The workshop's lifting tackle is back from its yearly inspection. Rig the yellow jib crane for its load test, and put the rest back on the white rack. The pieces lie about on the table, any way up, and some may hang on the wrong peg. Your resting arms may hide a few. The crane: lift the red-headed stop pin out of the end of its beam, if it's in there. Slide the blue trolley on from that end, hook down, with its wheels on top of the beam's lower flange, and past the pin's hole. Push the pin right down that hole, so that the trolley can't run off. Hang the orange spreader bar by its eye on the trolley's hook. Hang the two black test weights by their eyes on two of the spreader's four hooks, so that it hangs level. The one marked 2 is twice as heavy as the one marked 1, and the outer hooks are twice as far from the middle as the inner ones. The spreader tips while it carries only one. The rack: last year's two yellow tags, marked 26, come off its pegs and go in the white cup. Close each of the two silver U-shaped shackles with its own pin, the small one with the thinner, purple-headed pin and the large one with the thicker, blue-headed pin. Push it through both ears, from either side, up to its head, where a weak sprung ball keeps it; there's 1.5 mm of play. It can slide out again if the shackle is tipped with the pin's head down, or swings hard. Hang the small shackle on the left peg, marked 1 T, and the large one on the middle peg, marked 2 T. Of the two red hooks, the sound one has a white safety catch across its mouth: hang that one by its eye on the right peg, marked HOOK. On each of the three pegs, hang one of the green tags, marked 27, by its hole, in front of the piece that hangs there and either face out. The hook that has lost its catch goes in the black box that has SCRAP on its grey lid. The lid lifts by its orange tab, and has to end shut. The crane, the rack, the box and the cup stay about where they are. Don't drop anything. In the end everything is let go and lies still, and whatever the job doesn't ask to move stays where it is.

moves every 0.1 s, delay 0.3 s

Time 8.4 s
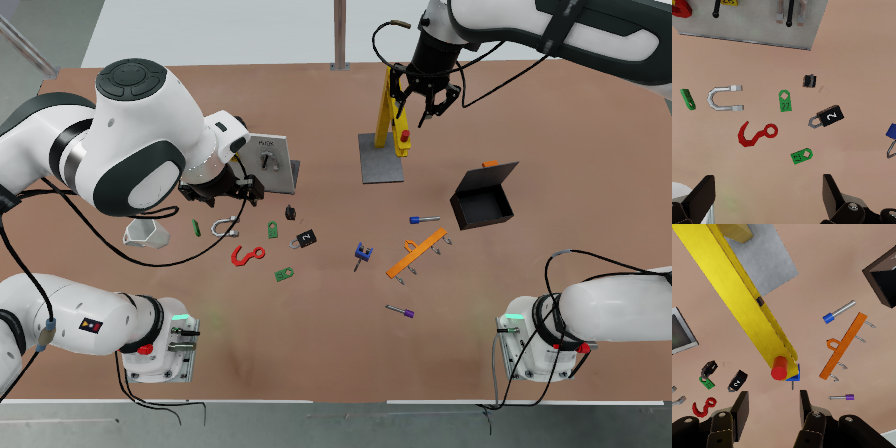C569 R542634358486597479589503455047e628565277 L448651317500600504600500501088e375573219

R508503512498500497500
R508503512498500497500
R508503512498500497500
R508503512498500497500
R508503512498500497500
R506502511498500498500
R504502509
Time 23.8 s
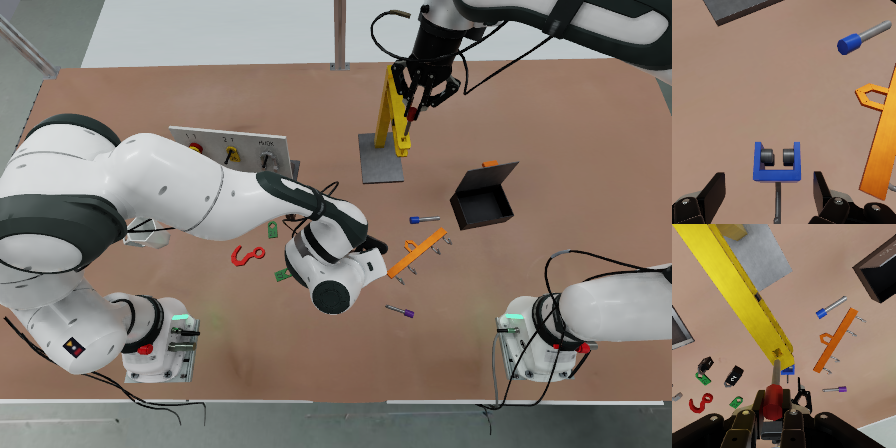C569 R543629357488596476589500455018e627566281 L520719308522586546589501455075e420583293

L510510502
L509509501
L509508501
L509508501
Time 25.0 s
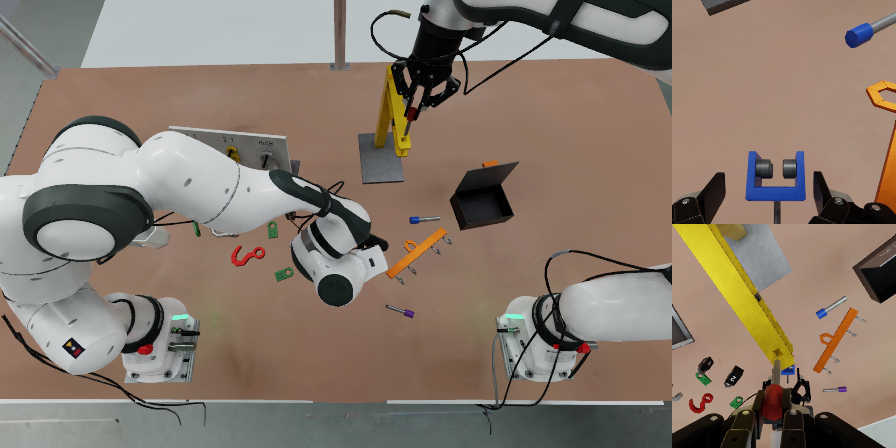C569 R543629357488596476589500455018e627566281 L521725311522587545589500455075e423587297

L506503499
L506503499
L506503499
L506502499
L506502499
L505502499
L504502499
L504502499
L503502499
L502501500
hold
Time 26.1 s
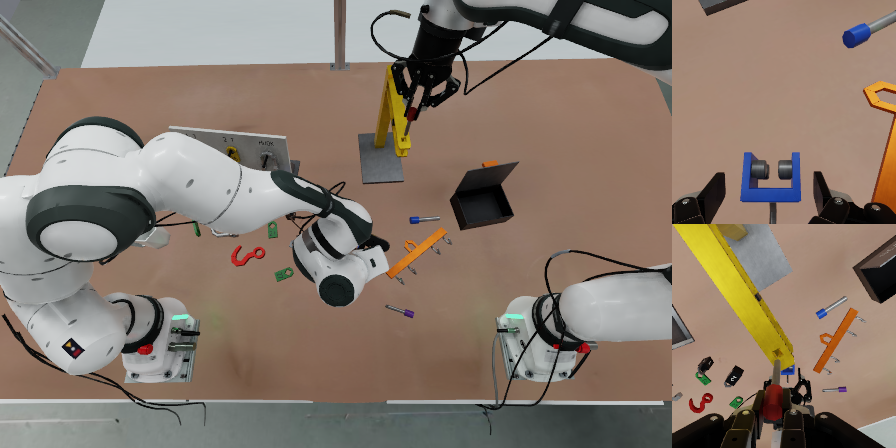C569 R543629357488596476589500455018e627566281 L522726311522586545589500455075e424588296

hold
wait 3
L500500500501500500460
L500501500501500500460
L500496500501500500460
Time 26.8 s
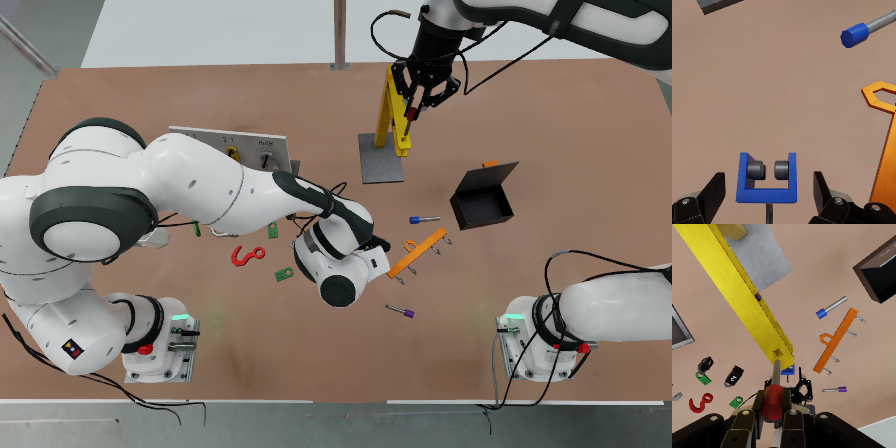C569 R543629357488596476589500455018e627566281 L523726310523586545590500455075e424588296

L499492500501500501460
L499482501500500501460
L499471501500500501460
L498466500500500501460
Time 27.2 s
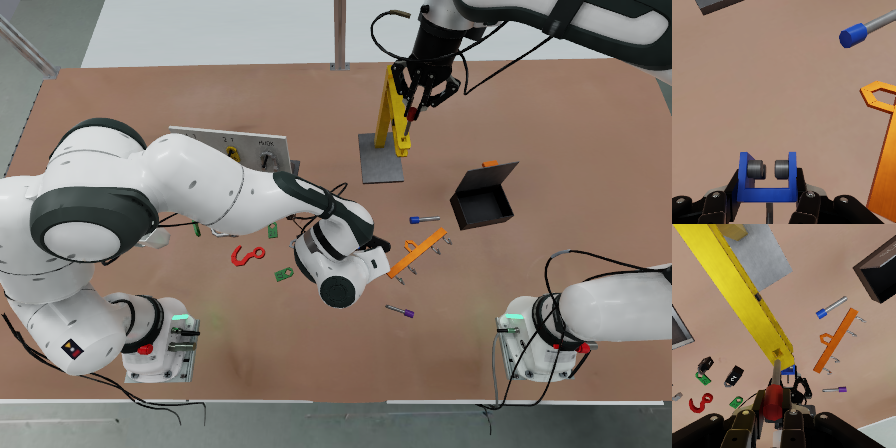C569 R543629357488596476589500455018e627566281 L523726310523586545589500455045e424588296

L495463500
L491469501
L488478501
L486486500
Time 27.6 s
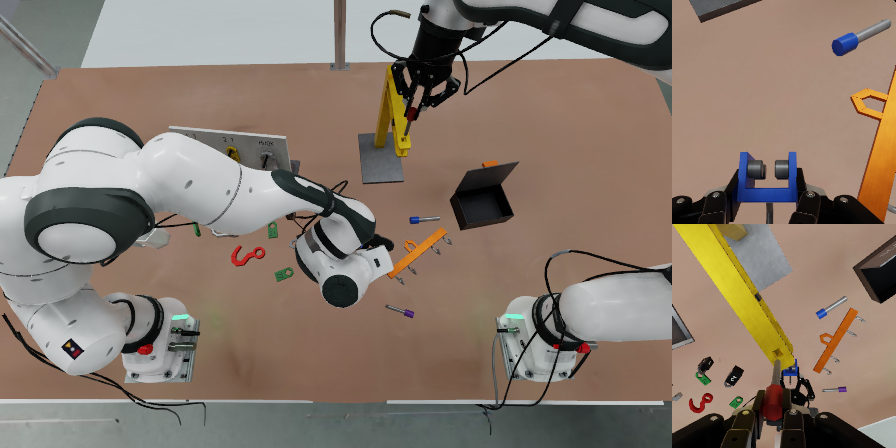C569 R543629357488596476589500455018e627566281 L526721310524586545589498455045e423587295

L484491499500500503490
L484492498500500504490
L484491499500500503490
L485491499500500503490
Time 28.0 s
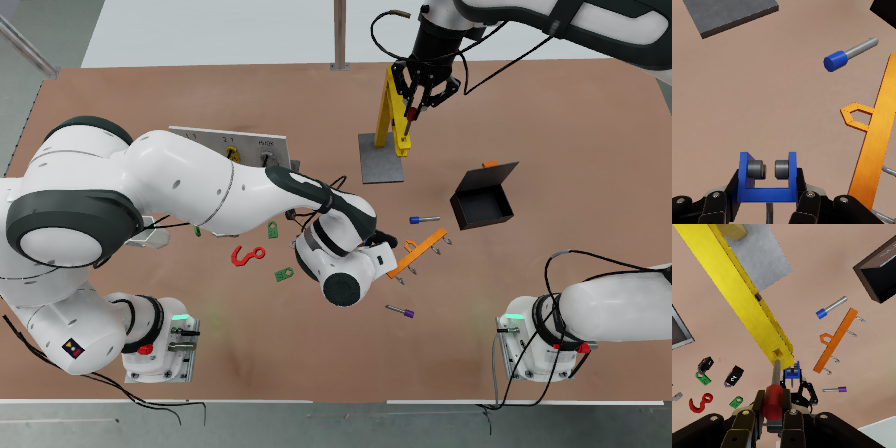C569 R543629357488596476589500455018e627566281 L527718311525585546589498455045e422585294

L485491499500500503490
L485491499500500503490
L485491499500500503490
L485490499500500503490
L487490500
L490491501
L492493500
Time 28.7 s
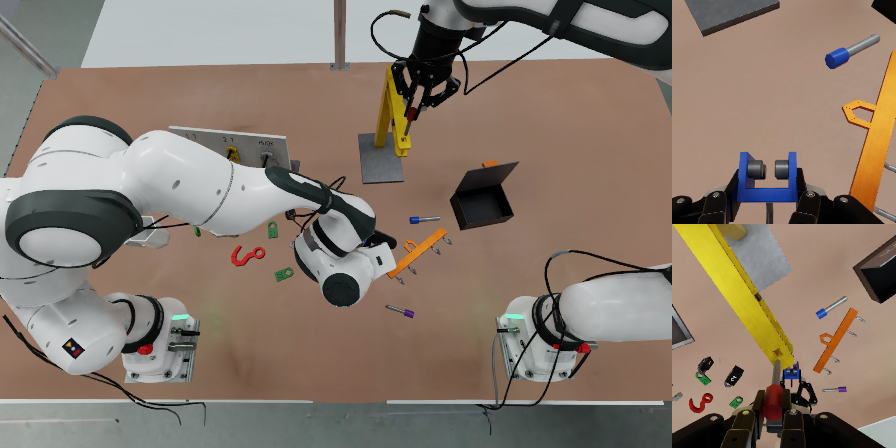C569 R543629357488596476589500455018e627566281 L526718310524586545589499455045e422585294

L494495499
L495496499
L495496500
L495496500
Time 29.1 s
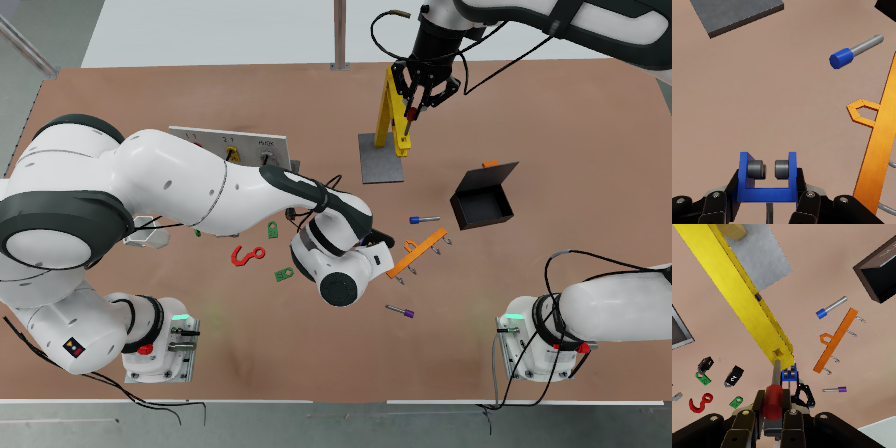C569 R543629357488596476589500455018e627566281 L524716311524586546589499455045e420583293

L495496500
L495496500
L495496500
L496496500
L497497500
L498498500
hold
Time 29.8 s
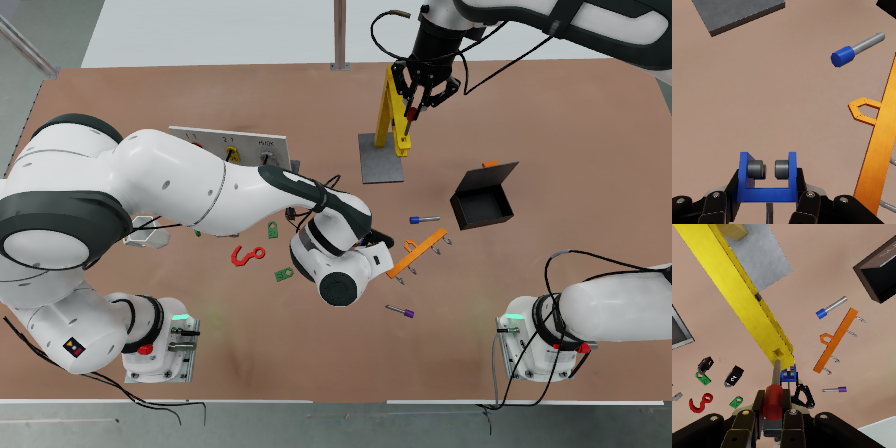C569 R543629357488596476589500455018e627566281 L523716310523586545589500455045e420583293

hold
hold
hold
R498487498501501501490 L502498504504498500490
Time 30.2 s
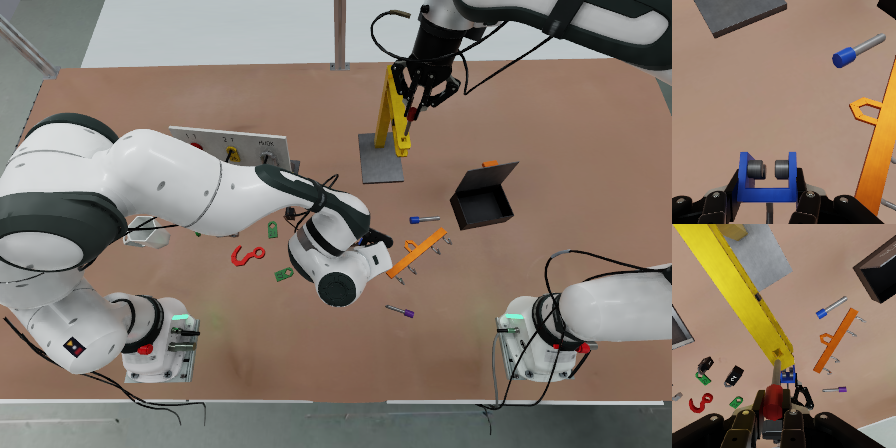C569 R543629357488596476589500455018e627566280 L523715310523586546589500455045e419582292

R496475496 L502496507509497499490
R498462498 L506491508516495497490
R500453500 L512486508522494494490
R502455500499500499490 L518479509526494492490
R502462502498501498490 L523475511527495491490
R502474503497501497490 L526471515528496490490
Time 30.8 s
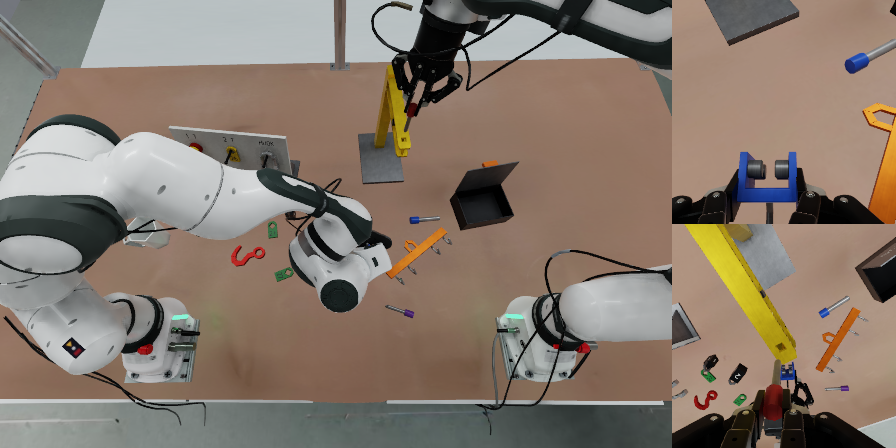C569 R542622357487597478589502455018e627566279 L520714313519581556591507460045e421582290

R501483505497502497490 L528470518527496490490
R500492507497502497490 L529470521527496490490
R499497508497502497490 L531472521526496491490
R499500507497501497490 L533474522526496491490
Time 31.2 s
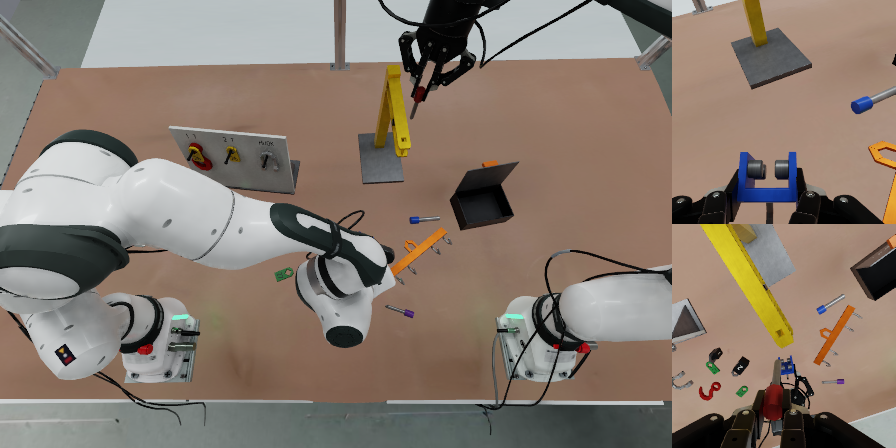C569 R543613355487597479590503456018e627566279 L522706315518564575594512467045e424582285

R499500506498501497490 L535476521526496491490
R499499506498501497490 L536476522526496491490
R500499505498501497490 L536476522526496491490
R500498505498501497490 L536475522526496491490
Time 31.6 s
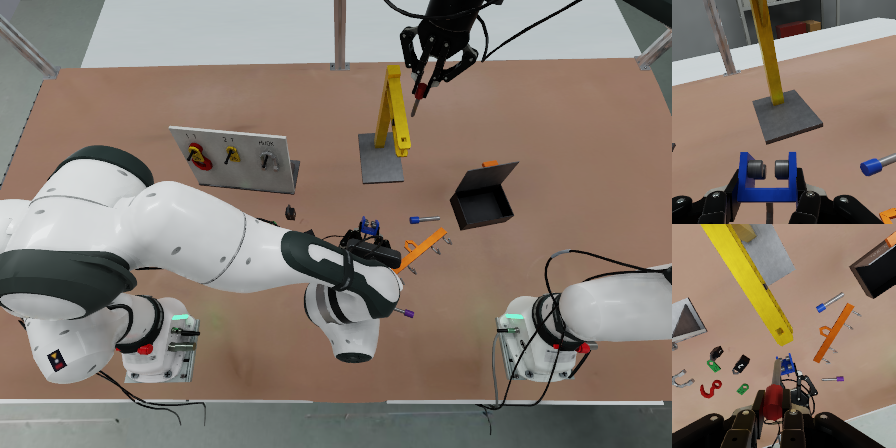C569 R543612356486597478589503455018e627566280 L526692322515537592596515478045e430585279

R500499505498501497490 L536474522527497491490
R499499505498501497490 L536473522527497491490
R499499505498501497490 L535473522528497491490
R499499505498501497490 L534474521528497491490
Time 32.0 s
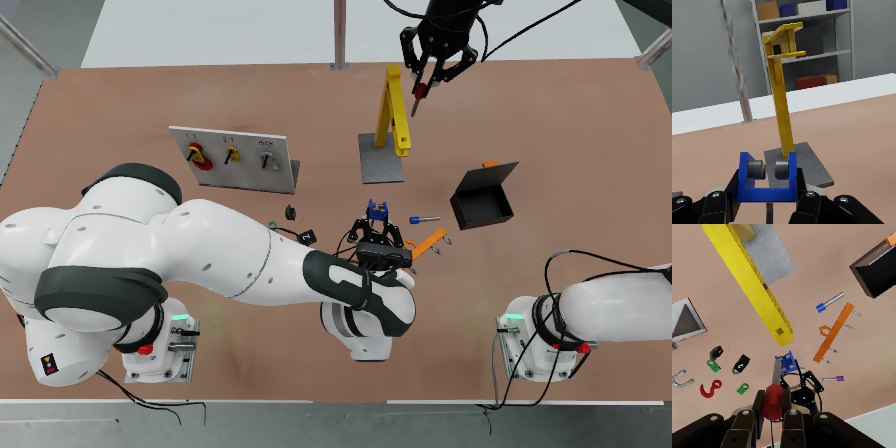C569 R543612356486596478589503455018e627566280 L530680329510512599598514488045e437592277

R499499505498501497490 L533475519528498491490
R499499505498501497490 L529486512521500493490
R498499506 L528489509520500493490
R497498506 L526488507519501494490
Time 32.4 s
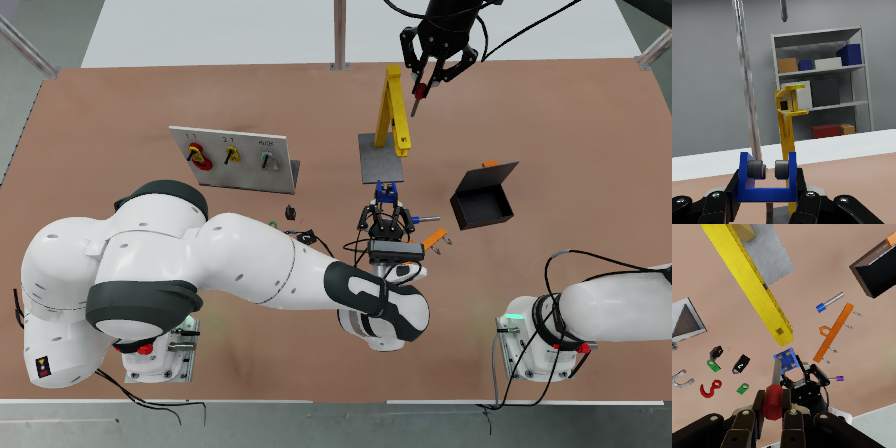C569 R543612356487596477589502455018e627566281 L535669337504486599599511498045e444600275

R497497504 L526487506519501494490
R498497502 L524492503516502495490
R500496500 L523494502515503496490
R501497499 L523495500514503497490
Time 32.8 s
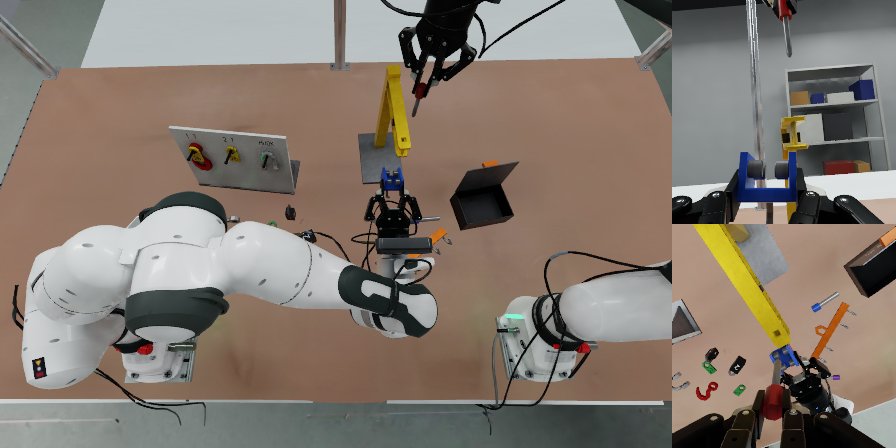C569 R543612357488596475589499455018e627567284 L537663341498471596600507504045e448607274

R501497499 L522495499514503497490
R501497499 L522496498513503498490
R501497499 L522497497513503498490
R501498499 L522497497513503498490
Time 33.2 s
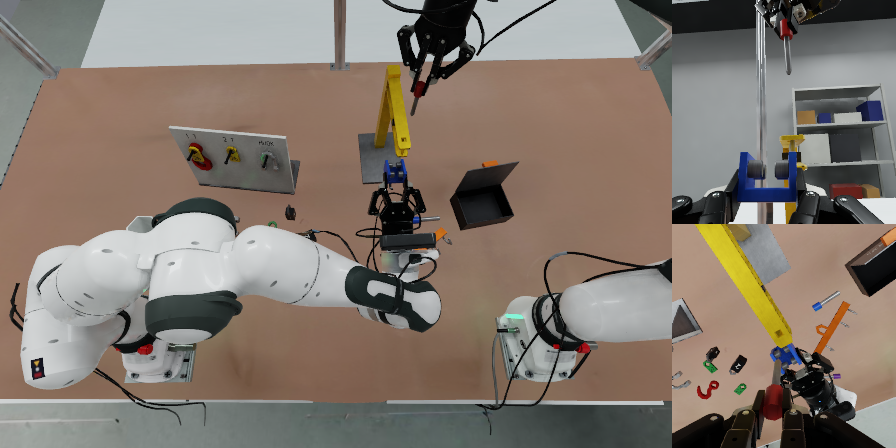C569 R543612357488596475589499455018e627568285 L538660344495462593600503506045e450612274

R501498499 L521499495512503499490
R501498499 L520500494511504499490
R501498499 L520501493510504500490
R501498499 L520502492509505500490
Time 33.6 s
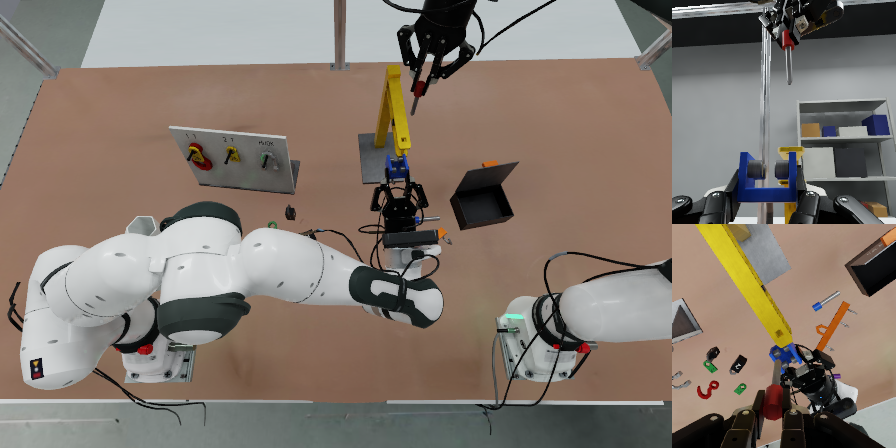C569 R543612357488596475589499455018e626568285 L539658345493457590600501508045e452615274

R501498499 L519502492508505500490
R501498499 L519503491507505500490
R501499499 L519503491507505500490
L519503491507505500490
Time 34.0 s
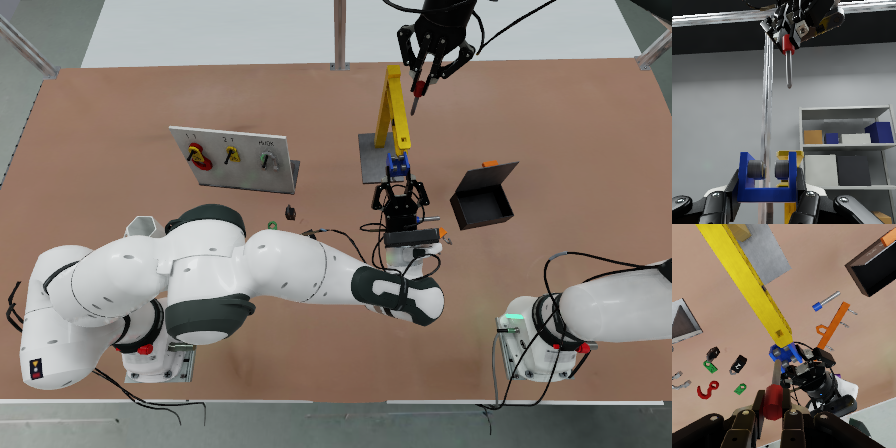C569 R543612357488596475589499455018e626568285 L539657346492454589600500509045e453617274

R502499499 L518503491507505501490
R502499499 L518504491507505501490
R502499499 L518504491507505501490
R502499499 L518504491507505501490
R502499499 L518503491507505500490
R502499499 L518503491507505500490
R502500499 L518503491507505500490
R502500499 L518504491507505500490
L518504491507505501490
R502501500 L516505492506504501490
R502501500 L514505493505504500490
R502501500 L512503495504503500490
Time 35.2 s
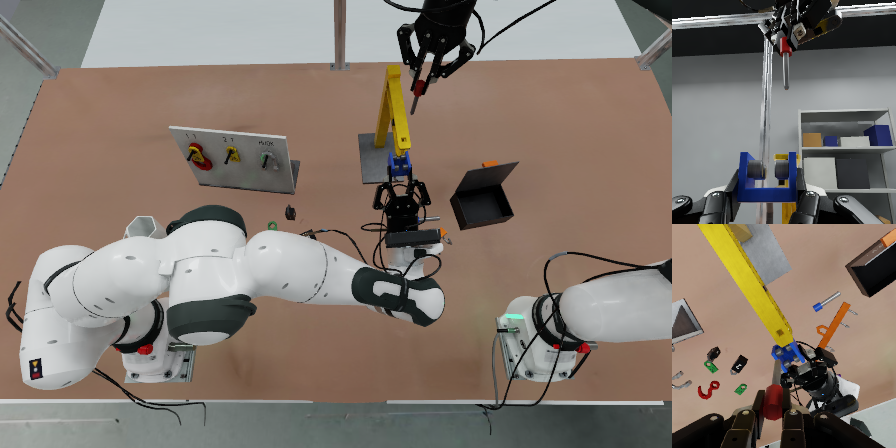C569 R542611357488596476589500455018e626568285 L541657345493453588600500508045e453618273

R502501500 L512502495504503500490
L511502495504503500490
L511503495504503500490
L511503495504503501490
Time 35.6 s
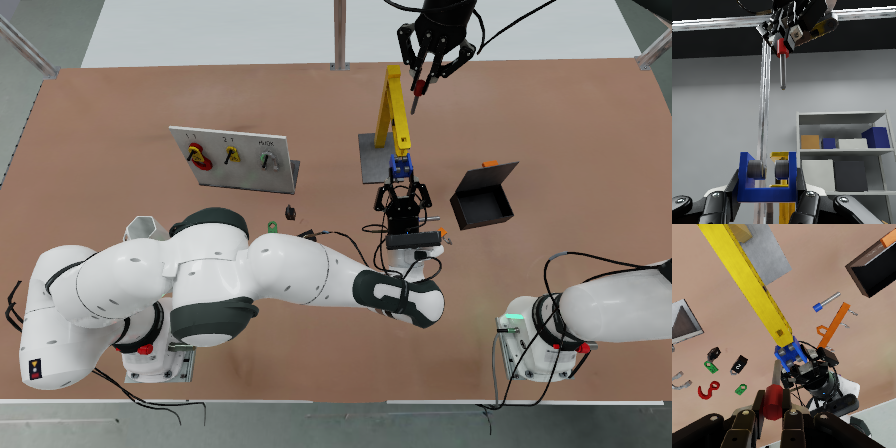C569 R542611357488596476589499455018e626568285 L541657345493452587600500508045e454619273

L511503495504503501490
L511503495504503501490
L511503495504503500490
R501501500 L511503495504503500490
R501501499 L510504496503503500490
L509503496503503500490
L508502497503502500490
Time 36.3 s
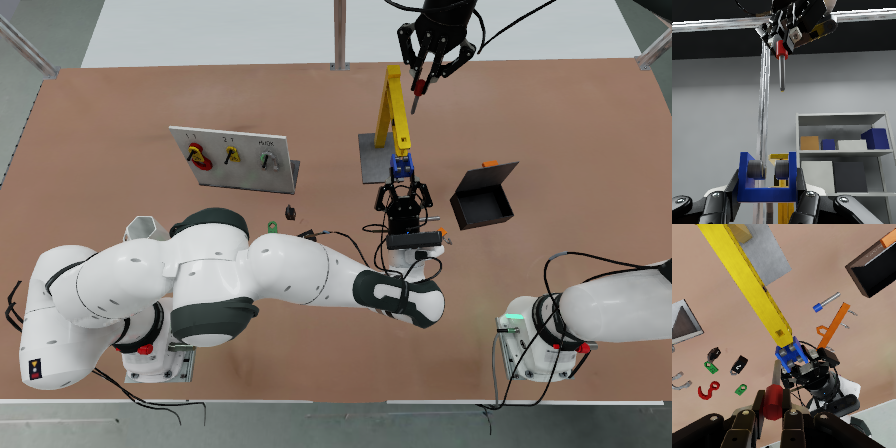C569 R543611357488596476589500455018e626568285 L542657345494451587600500507045e454619273

L508502497503502500490
L507502497503502500490
L507502496503502500490
L507502496503502500490
L508502496503502500490
L508502497503502500490
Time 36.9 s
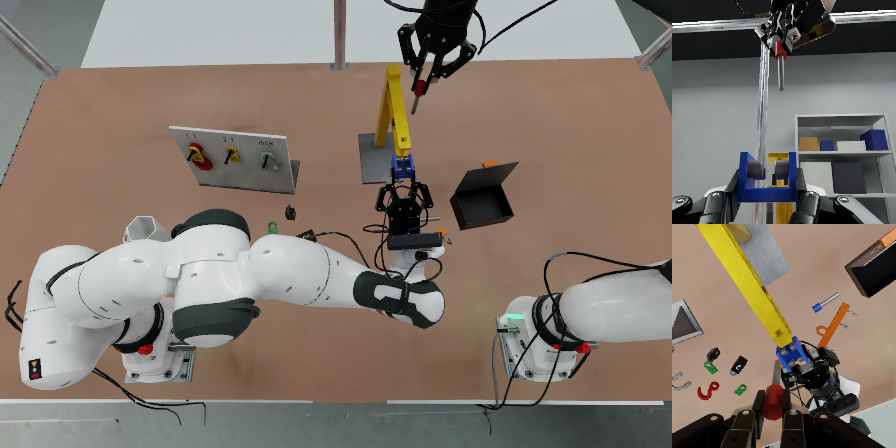C569 R543611357489596476589499455018e627568285 L542657344494451587600500507045e454620273

L508502497502502500490
L507503497502502500490
L507503497502502500490
L507503498502502500490
L507504498502502501490
L507504499502502501490
L507505500502502501490
L507505500502502500490
L507505500502502500490
L507504499502502500490
L507504499502502500490
L508503499502502500490
L508503499502502500490
L508503499502502500490
L507503499502502500490
L507504498502502500490
L506504498
L506503498
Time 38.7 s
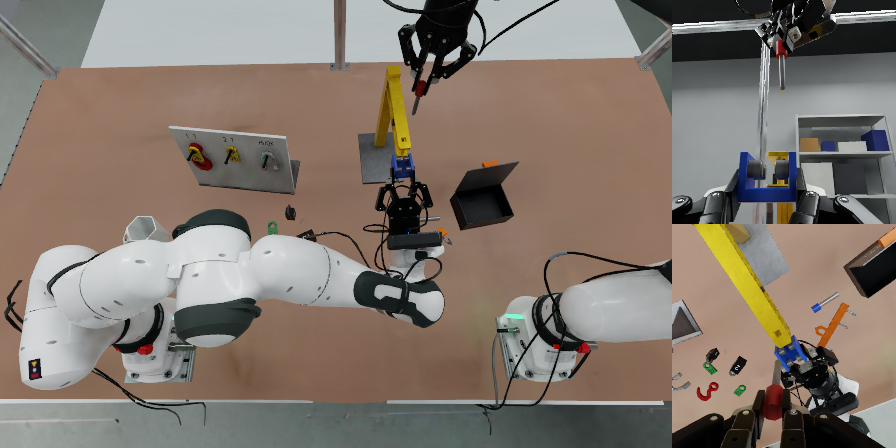C569 R543612357489596476589499454018e627568284 L542658345494450587600500507045e454621273

L506502498
L506501498
L505501498
L505501498
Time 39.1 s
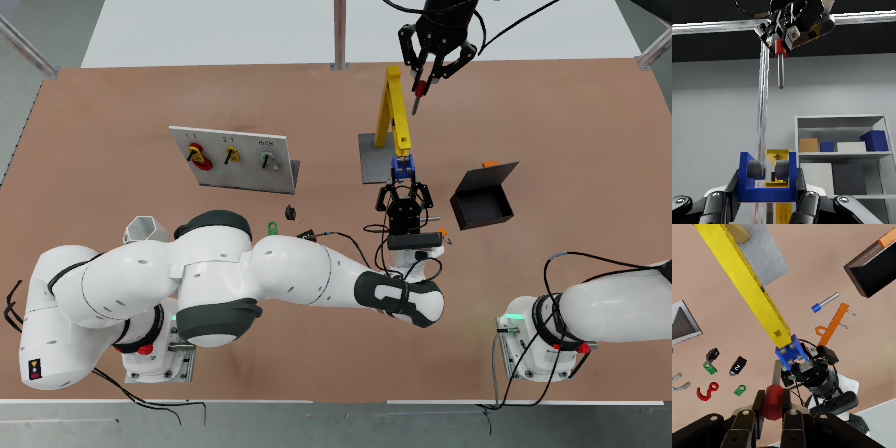C569 R543612357489596476589499454018e627568284 L543658345494450587600500507045e454622273

L505501498
L505501498
L505501498
L505502498
L504502499
L502501500
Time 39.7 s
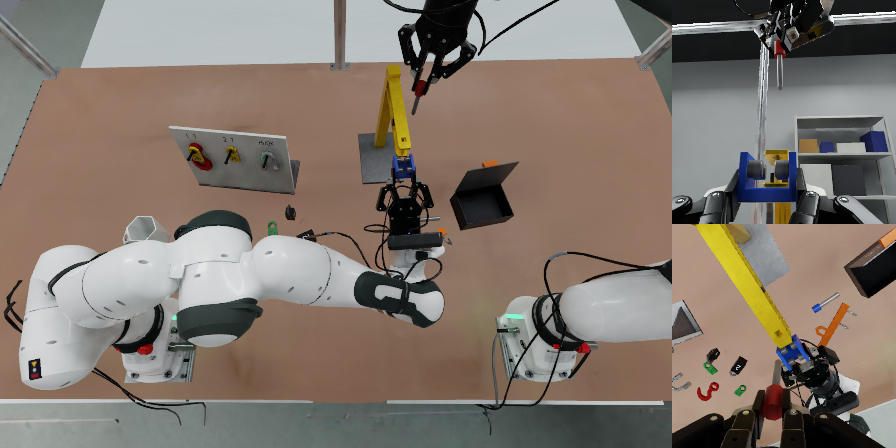C569 R543612357489596476589499454018e627568284 L543658345494450586600500507045e454622273

hold
hold
hold
L501500502
